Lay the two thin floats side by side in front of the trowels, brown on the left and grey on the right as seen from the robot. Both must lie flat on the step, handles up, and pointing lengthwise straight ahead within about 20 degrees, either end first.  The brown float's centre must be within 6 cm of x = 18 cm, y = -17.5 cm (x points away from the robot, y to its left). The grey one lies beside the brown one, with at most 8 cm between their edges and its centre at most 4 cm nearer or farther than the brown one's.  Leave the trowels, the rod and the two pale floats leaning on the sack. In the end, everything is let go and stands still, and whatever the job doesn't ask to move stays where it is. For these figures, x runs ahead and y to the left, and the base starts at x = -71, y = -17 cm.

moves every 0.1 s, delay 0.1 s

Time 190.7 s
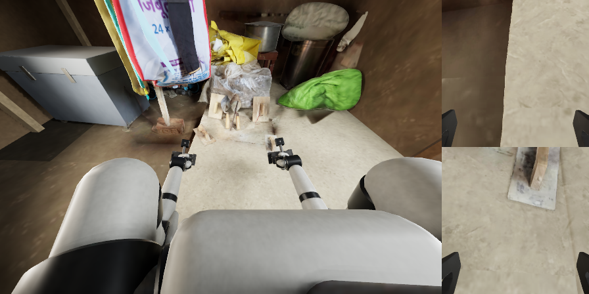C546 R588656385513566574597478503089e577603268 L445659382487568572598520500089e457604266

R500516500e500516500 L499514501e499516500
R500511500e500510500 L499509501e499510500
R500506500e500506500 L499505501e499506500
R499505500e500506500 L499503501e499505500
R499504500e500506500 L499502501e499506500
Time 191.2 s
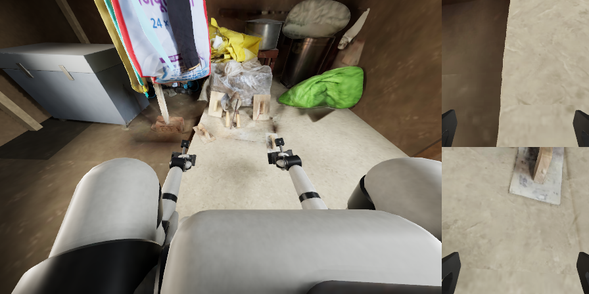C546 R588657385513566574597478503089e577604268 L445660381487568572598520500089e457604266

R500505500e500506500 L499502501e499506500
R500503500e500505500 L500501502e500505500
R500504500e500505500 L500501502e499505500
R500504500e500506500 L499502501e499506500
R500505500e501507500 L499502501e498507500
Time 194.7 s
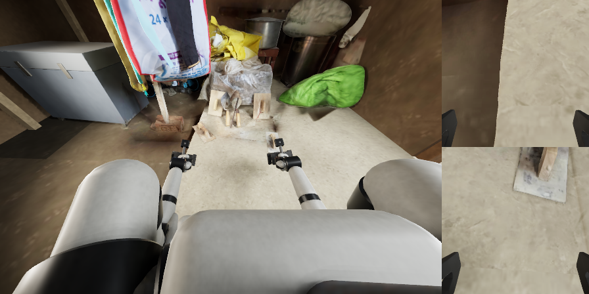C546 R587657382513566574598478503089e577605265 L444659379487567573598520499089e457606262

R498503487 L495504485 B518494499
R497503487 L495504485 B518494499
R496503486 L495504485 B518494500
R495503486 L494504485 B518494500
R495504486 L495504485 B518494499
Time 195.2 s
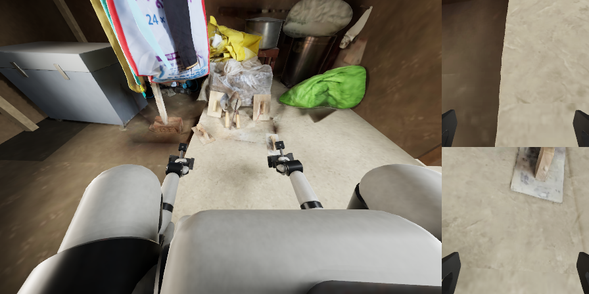C546 R586656377514565574597477502089e577607259 L443659373487567573598520499089e455607257

R495504486 L495504485 B518494499
R495503486 L495504485 B518494499
R494503486 L495503485 B518495499
R494503486 L494503485 B518495499
R494503487 L496504485 B518495499
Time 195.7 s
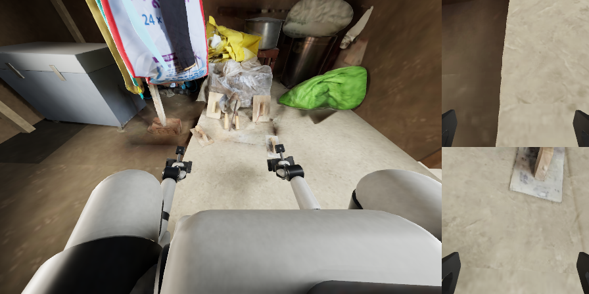C546 R585656371514565574597477502089e577609253 L441659367487567573598520499089e454608250

R494503487 L495504485 B518494499
R495503486 L496504485 B518494499
R495503486 L495503485 B518494499
R495504486 L495503485 B518494499
R495503486 L495503485 B518494499
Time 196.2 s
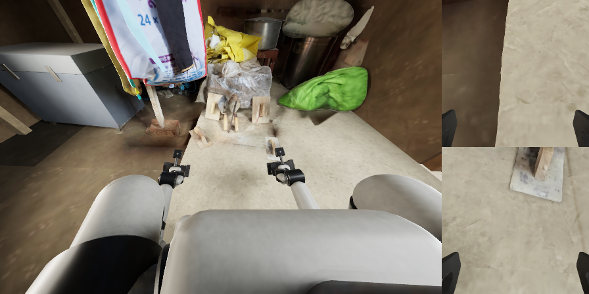C546 R583657365514565574597477502089e577610247 L439659360487567573598520500089e453608244

R494503486 L496504485 B518494499
R494503486 L496503485 B518494499
R494503487499499501500 L496503485499499500500 B518494499
R494503487 L496503485 B518494499
R494503486 L496503485 B518494500
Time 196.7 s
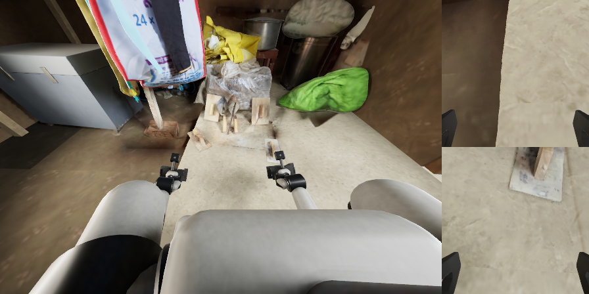C546 R581657360513566574597477503089e577610242 L437659355487567573598520500089e453608238

R494503486 L495503485 B518494499
R494503486 L495503486 B518494499
R495502486 L496503486 B518495499
R494503486 L496502486 B518495499
R495503486 L497502486 B518495499
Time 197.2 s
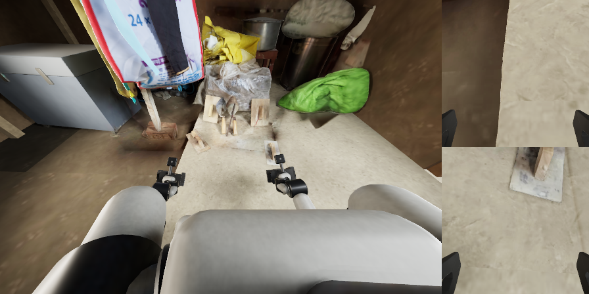C546 R579657354513566574597477503089e577610236 L435660348486568572598520500089e453608232

R495503486 L497502486 B518494499
R494502487 L497502486 B518494499
R495502487 L497502487 B518494499
R494502487 L497502486 B518494499
R494502487 L496502486 B518494499
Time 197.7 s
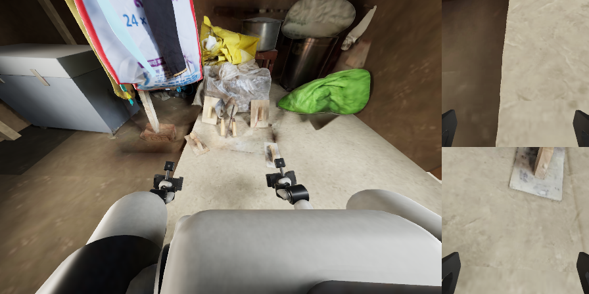C546 R578657347513566574597477503089e576609230 L433660342486568572598520501089e453607226

R494502487 L497502486 B518494499
R495502487 L497502486 B518494499
R495501487 L497501487 B518494499
R495501487 L497501487 B518494499
R495501487 L497501487500499499500 B518494499
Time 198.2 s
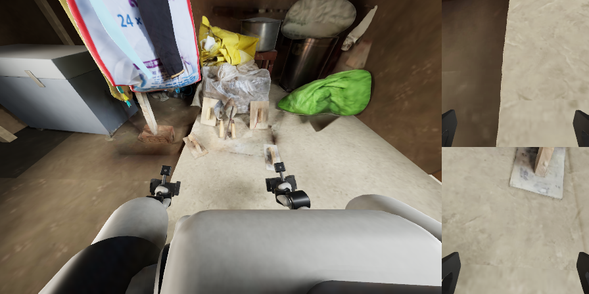C546 R576657342513566574597477503089e576609225 L431660336486568572598520501089e453606220

R495501487 L497502486 B518494499
R495501487 L497502486 B518494499
R495500488501499500500 L498502486 B518495500
R496501492 L499502492 B513496500
R498501497 L500502497 B508497500
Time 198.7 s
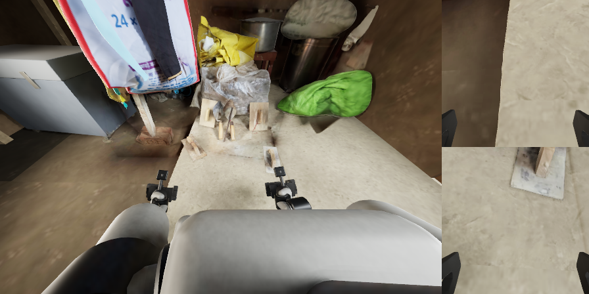C546 R574658336512566574597478504089e576607220 L430660330486568572598519502089e454605215

R500500500
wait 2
B506498499
B511496499
B515495499
B518494499
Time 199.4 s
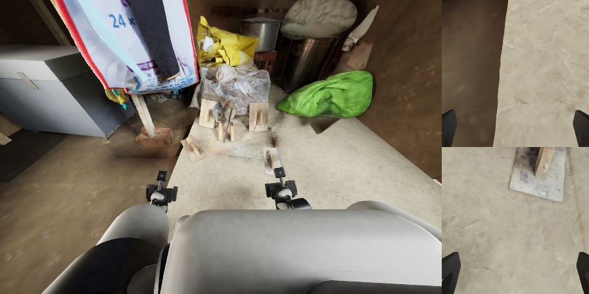C546 R574657336512566574597477504089e576607220 L430660330486568572598519502089e454605215

B518494499
B518494499
B518494499
B518494499
B518494499
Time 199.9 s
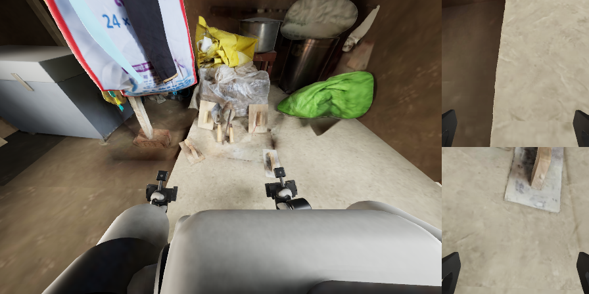C546 R574657336512566574597477504089e576607220 L430660330486568572598519502089e454605215

B518494499
B519494499
B519494499
B519494499
B518494499
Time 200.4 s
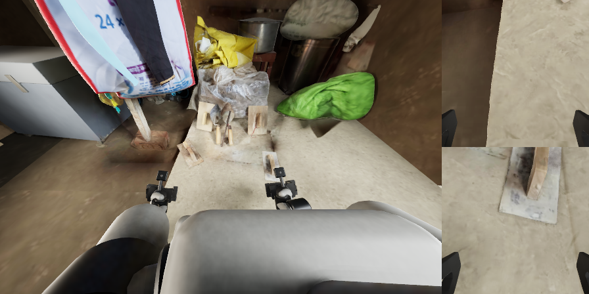C546 R574657336512566574597477504089e576607220 L430660330486568572598519502089e454605215

B518494499
B518494499
B518494499
B518494499
B518494500
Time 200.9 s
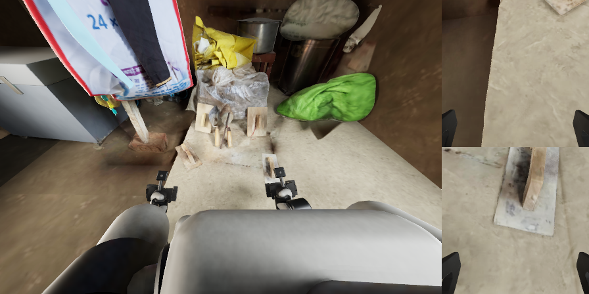C546 R574657336512566574597477504089e576607220 L430660330486568572598519502089e454605215

B518494499
B518494499
B518494499
B518495499
B518495499
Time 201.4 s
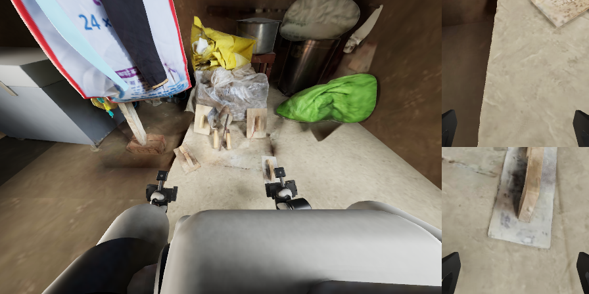C546 R574657336512566574597477504089e576607220 L430660330486568572598519502089e454605215

B519494499
B519494499
B519494499
B518494499
B518494500
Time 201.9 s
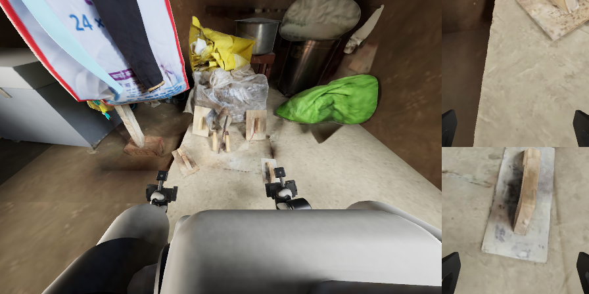C546 R574657336512566574597477504089e576607220 L430660330486568572598519502089e454605215

B518494500
B518494499
B518494499
B518494499
B518494499
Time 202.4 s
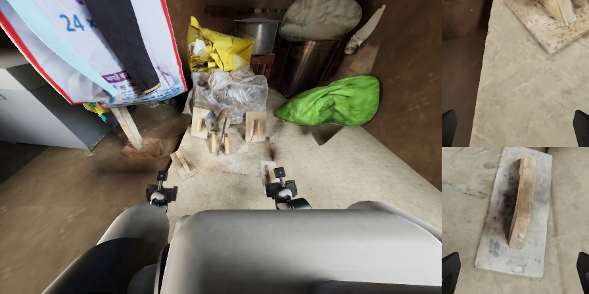C546 R574657336512566574597477504089e576607220 L430660330486568572598519502089e454605215

B518494499
B518494499
B519494499
B519494499
B519494499
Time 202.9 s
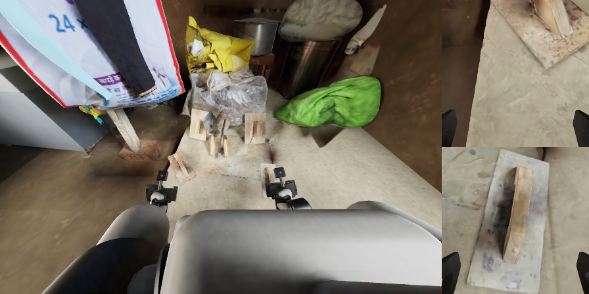C546 R574657336512566574597477504089e576607220 L430660330486568572598519502089e454605215

B518494499
B518494499
B518494499
B518494499
B518494499
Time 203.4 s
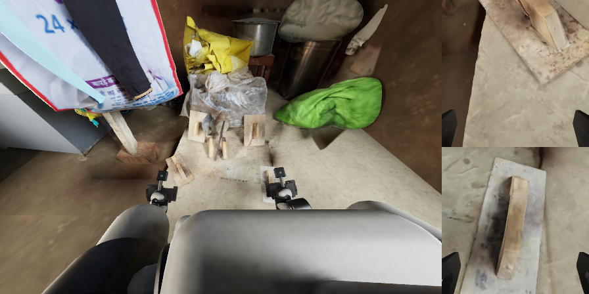C546 R574657336512566574597477504089e576607220 L430660330486568572598519502089e454605215

B514496500
B509497500
hold
hold
hold
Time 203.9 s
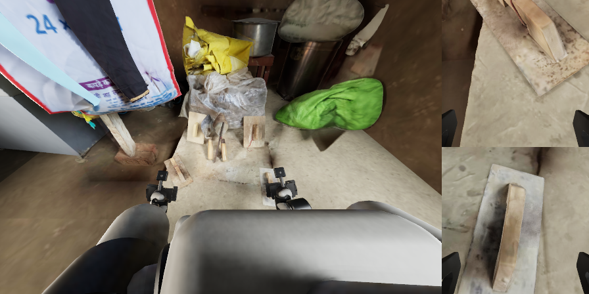C546 R574657336512566574597477504089e576607221 L430660330486568572598519502089e455605217

hold
R501504503498501502486 L500502509499497499486
R502506506497502503486 L500503518498493498486
R503508510496503505493 L499503533498489496493
R503510513495504507500e481511518 L497503540497486494500
R504511515494505507500e478512521 L497503545497484494500
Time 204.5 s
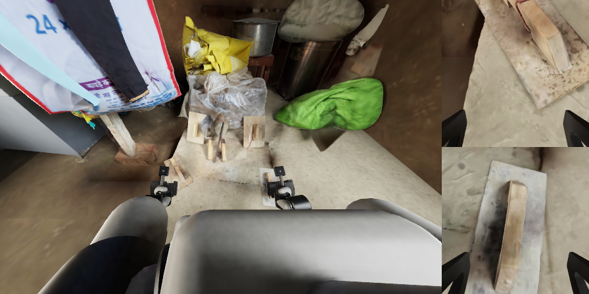C546 R574660338510571570599483502075e574609225 L429662339481573566598514513074e457608229

R505511516494506507500 L499501549498484494500
R506511516494506507500 L501502550497484493500
R505511517494506507500 L500502550496484493500
R501511515495505508500 L501500546497486493500e533492567
R501509514496504507500 L501499541498487494500e533486562
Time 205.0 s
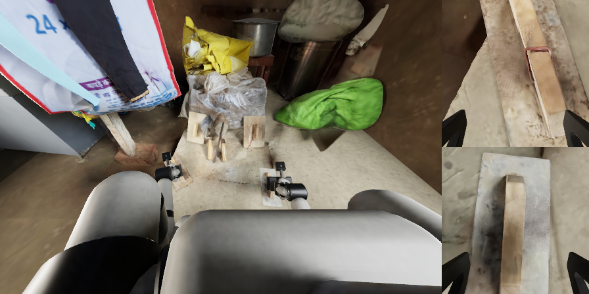C546 R577665345509579561600493494075e567612235 L427665361472579554592506539074e466609258

R501509511496504506500e487504519 L504501533498489495500
R499508509496503506500e487503518 L507501530498492496500
R500506507497503504500 L500498523499493498500
R501505506498502502500 L498498518499494499500e514483530
R501503503 L501499511e513490519
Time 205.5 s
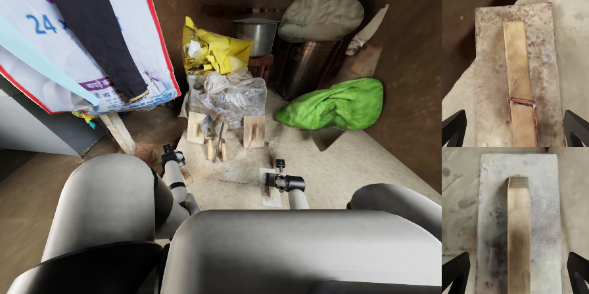C546 R576668349506582556599500490075e563613242 L426666372468583546585503553074e474602278

R501502501 L507499508
R501502500 L506500504
R502502500 L505501503
R502502500 L505501503
R501502500 L503500502
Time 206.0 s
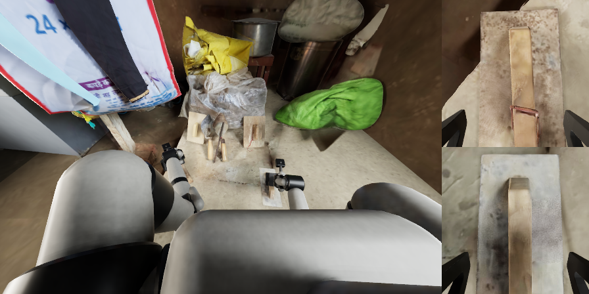C546 R577668349506583556599500489075e563613243 L427666373469583546584502554074e476600281

R500502501 L501500502
R500502501
hold
hold
hold
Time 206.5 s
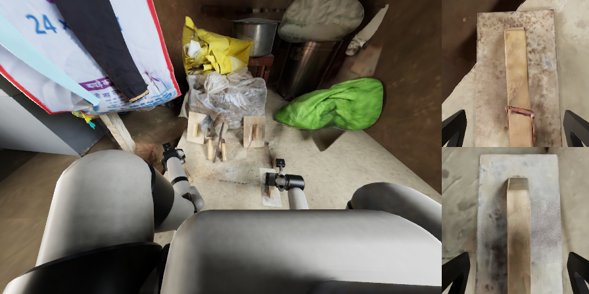C546 R577669349506583556599500489075e563613244 L427665373469583546584502554074e476599282

R501507501500500500490 L500507501500501500491
R502512503500501500490 L500512503500501500491
R502518504500501500495 L499519504500500499495
R502519506 L496520505e499490514
R502513504 L494513502e501492512
R502511503 L496509502
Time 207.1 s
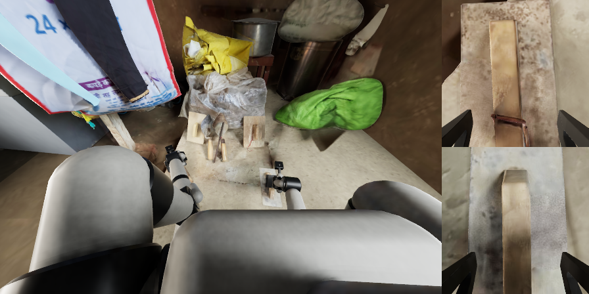C546 R577677350506584554599500488064e562613246 L426674374470583546584501554065e475597286

R501511504 L501510505
R501510502 L499510502
R501508502501500500486 L496508499500500500485
R500506503502500500486 L493507499500499501485
R500507502501500500493 L494508499500499500493e498492509
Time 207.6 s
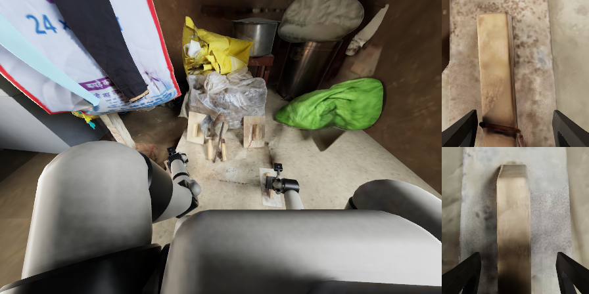C546 R578681351506583555599501488050e562613248 L428678376471583547586500552049e473593290

R500507501 L495507499e498491509
R501507501500500500490 L497505501500500501491
R501506502501500500490 L499505502500500501491
R500503503501500500460 L497504499500500500460
R500501502501500500461 L495501499500499500460
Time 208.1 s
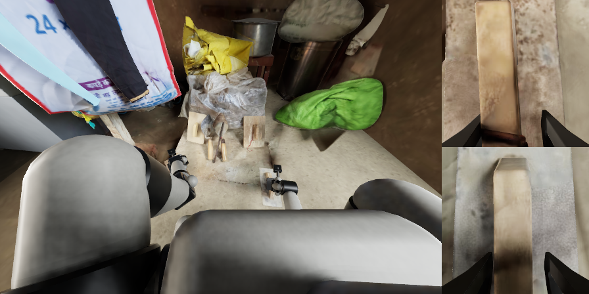C546 R578684351505583555599501488025e562613248 L428681376471583547585500552025e472590293

R501500501501500499476 L497501499500499500475
R501500501501500499477 L497501499500499500477
R501500501501500500477 L497501499500500500477
L498501499500499500477
L498502498
L499502499
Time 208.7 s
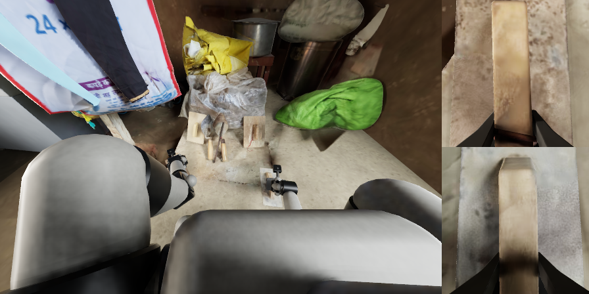C546 R578684351505583555599501488024e562613248 L428681377471583547585500552024e471590292

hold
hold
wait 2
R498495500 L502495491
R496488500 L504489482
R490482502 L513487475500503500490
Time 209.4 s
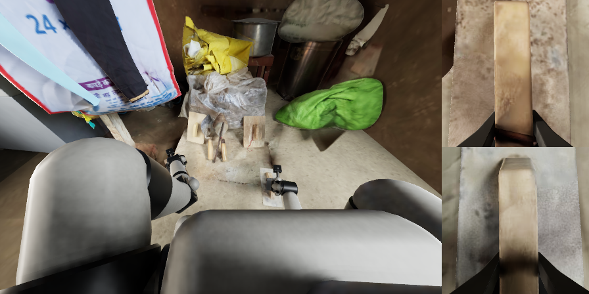C546 R577683350505584555599501488024e562613247 L426677373469583547585501553023e476594287

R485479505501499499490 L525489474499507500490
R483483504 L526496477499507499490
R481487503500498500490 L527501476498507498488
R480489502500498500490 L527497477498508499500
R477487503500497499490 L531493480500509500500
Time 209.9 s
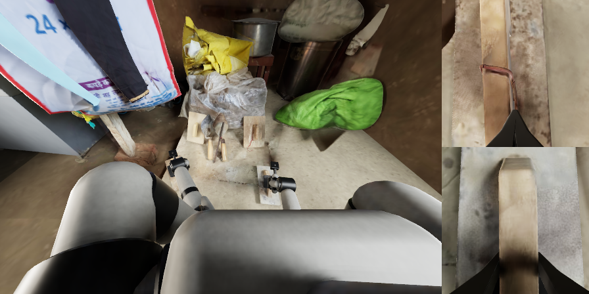C546 R569676351504584555600501491024e560613246 L439670365476583551591501541000e487605273

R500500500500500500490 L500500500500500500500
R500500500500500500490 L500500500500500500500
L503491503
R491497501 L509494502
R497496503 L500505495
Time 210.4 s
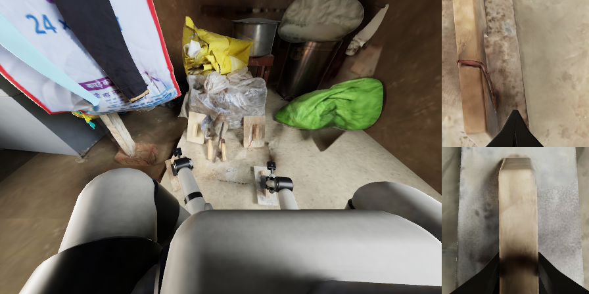C546 R566676350503584554600501493024e560613246 L443667366478581554593500538000e489607268

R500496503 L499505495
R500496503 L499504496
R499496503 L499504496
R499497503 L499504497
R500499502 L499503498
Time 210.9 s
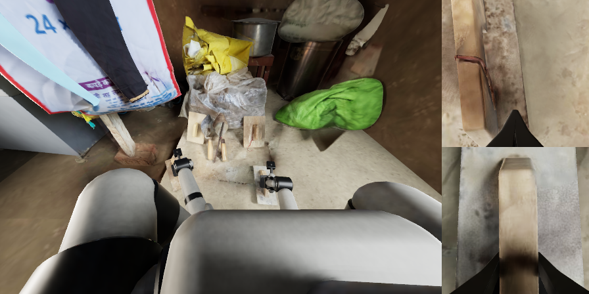C546 R566675350503584554600501493024e560613246 L443668365478582553592500538000e489607268

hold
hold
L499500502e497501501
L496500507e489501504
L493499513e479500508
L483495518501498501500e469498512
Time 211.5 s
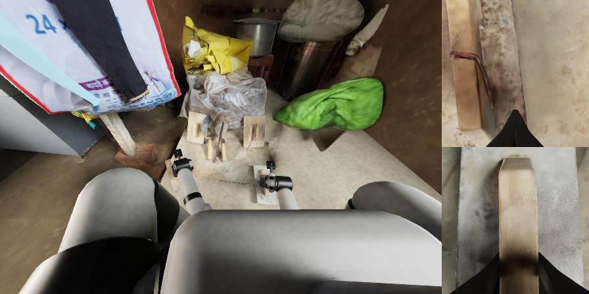C546 R567675351503584554600501493024e560613246 L443669366480583552593499538000e485607269

L475491519501497501500e464495514
L469489517500496501500e462493515
L466488514499495502500e464491515
L469487511499496502500e471491512
L479490507500497502500e482494507
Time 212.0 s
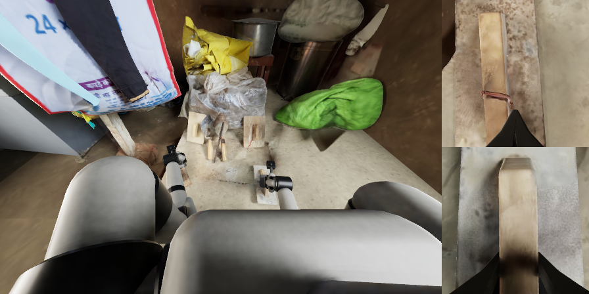C546 R567675351503584554600501493024e560613246 L430666372477584550590499544000e471604274

L489494504e492498503
L498499502
L500500502
L500499502
L500499502
L499499502
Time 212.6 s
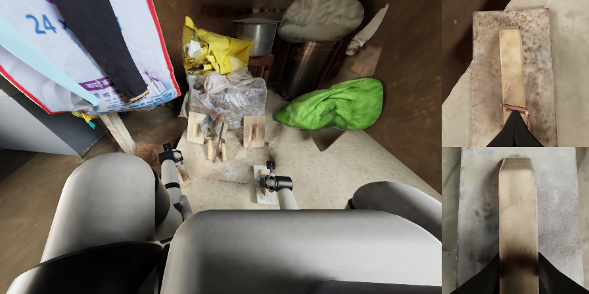C546 R566675351503584555600501493024e559613246 L428665372475583549589500545000e468603275

L499499502
hold
hold
hold
L499505501500500500540
L498509502500499500540
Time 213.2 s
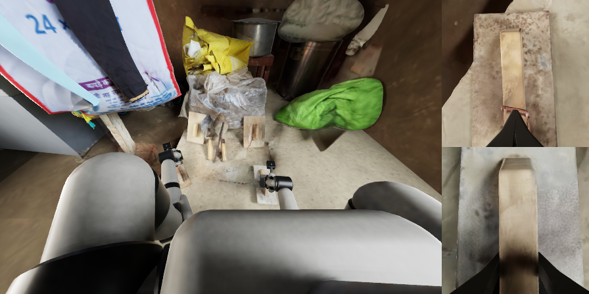C546 R567675351503584555600501493024e559613246 L427665373474583549589500545020e468602277

L498512502500498499540
L498512503500498500535e512496511
L497513504500498500522e513495513
L505515506501500498509
L505516506
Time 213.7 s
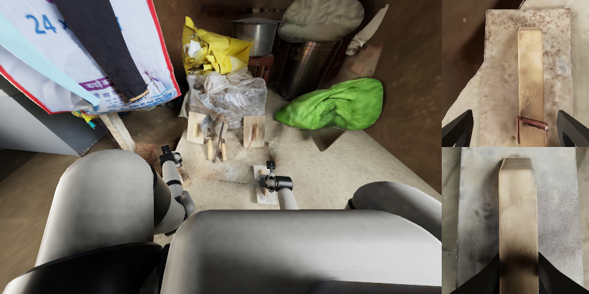C546 R567675351503584555600501493024e559613246 L425672374472583548588501548064e469600281

L501515504
L499513502500499500500e505493511
L500506502e508495509
L505505504500501499486
L507507504501502499486
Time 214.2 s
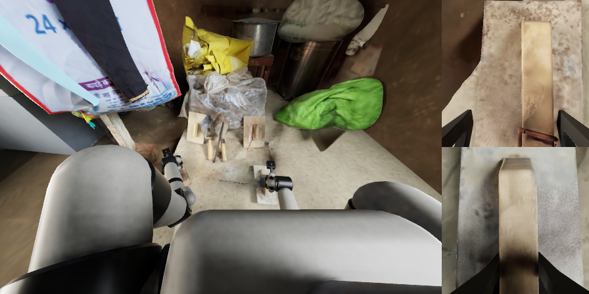C546 R567675351503584555600501493024e559613246 L424677374471583548587501550058e470597284

L503508502500501499493
L502509500
L502507501500501499491
L500506502501500500491e503496507
L500504501501500500460e504497505
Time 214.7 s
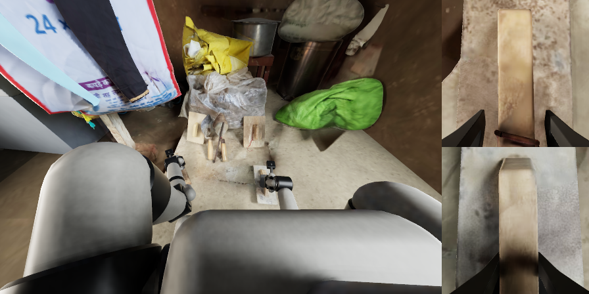C546 R567675351503584555600501493024e559613246 L424680374472583548587501549033e470595287

L503502501500501499460
L503502500500501500475
L502502499500501500477
L502502500500501500477
L502502500500501500477
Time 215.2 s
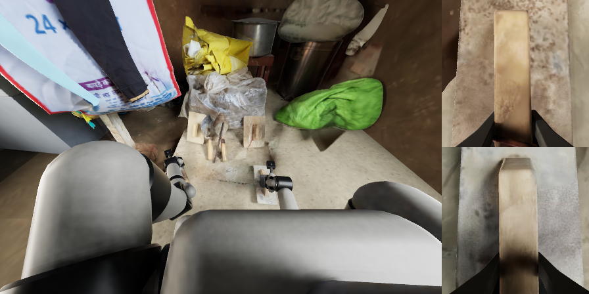C546 R567675351503584555600501493024e559613246 L424680374472583549587501549024e470595287

L502502500
L502502500
L502502500
L501502500
L501502500
hold
R496501500 L502496493
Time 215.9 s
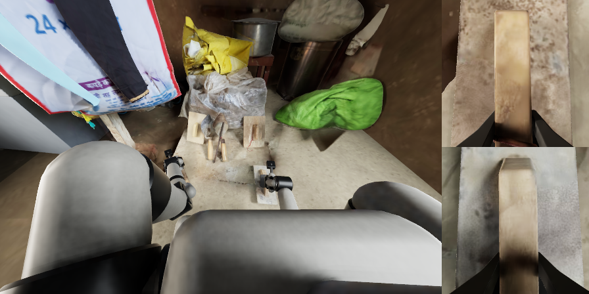C546 R567675351503584555600501493024e559613246 L424680374472583549587501549024e471597285

R492501500 L504490487
R487501501500499500490 L511488479499505500490
R482502501500498501490 L519484478500510500490
R488503499 L512487488501507501490
R489504499500498500490e489501499 L514490489501507501490
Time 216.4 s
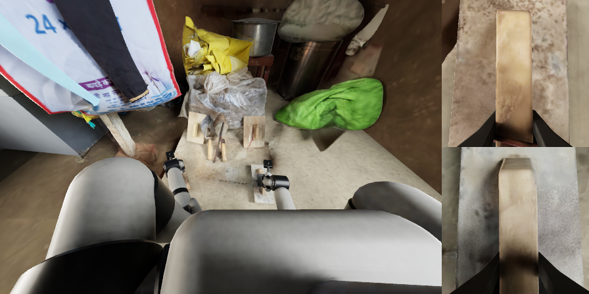C546 R562674352503583555600500494024e557613246 L433675365479584550592500539023e477606270

R487505498e487501499 L522487488501510501490
R479505499500497502490 L526485489501512501490
R479504500500497502490 L524489489500511501490
R482505499500497501490 L525490489501511502490
R483504500 L528490492501511502490
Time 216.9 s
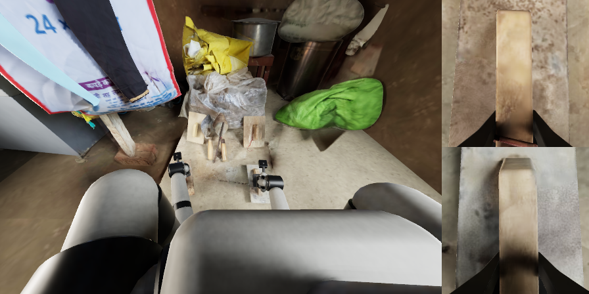C546 R554675352500583555600501498024e554613246 L448670359490584553598499520023e478611258

R483504500500498500490e488501500 L529492493501512501490
R483505500500498500490e489501500 L528492494501512501490
R486505499e498501500 L516494497501507502490e496503491
R486505498499498502490 L515495498501506502490
R493504498e503501500 L508494501501504501490e496501496
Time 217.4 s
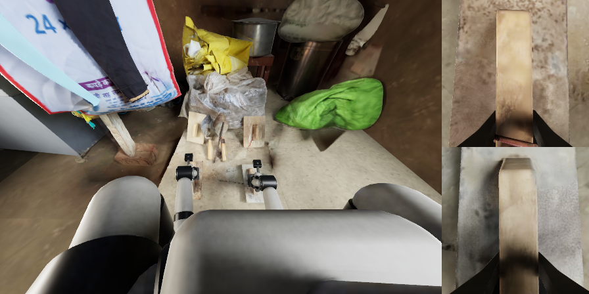C546 R549675352500583556600500500024e551613247 L460669355497584553600499506023e476612251

R487504499500498501490 L519494501501506500490
R490505499e502501501 L513495502502504501490e500501497
R487505499 L522495500502504501490
R487504500500498500490 L524495498502505501490
R489503500e502501502 L518495501502504500490e501501497
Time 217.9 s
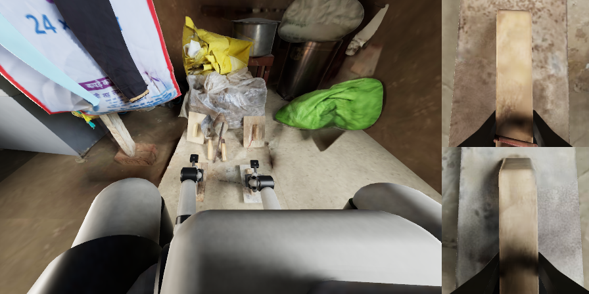C546 R545675352499583556600500502024e552613247 L469668354502585553600499498023e477613249

R488504500 L519497501
R492503501e502501503 L509497502e506501500
R487506500 L521497502
R490504500e503501503 L514497503e507501500
R489505499 L520498502
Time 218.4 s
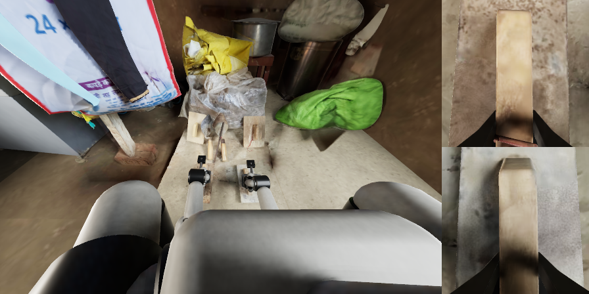C546 R540676353499583556600499502024e551613249 L479668353503584554600499496023e480613247

R491503500e500501502 L510499502e503501501
R489507499 L520503501
R492506499e497501502 L514502502e502501502
R492504500e498501501 L509499503e496501502
R496502500e503501502 L498497504e494501502
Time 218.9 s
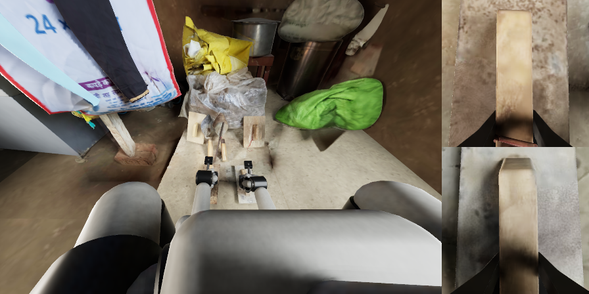C546 R538677353499583556600499503024e551612249 L486670352503584553600498496023e483613247

R491505500 L509500504
R491504500e499501502 L510500505e501500503
R492506498 L513500503
R495505498e499501501 L505499504e497501503
R495504498e503501502 L502497505e497501503
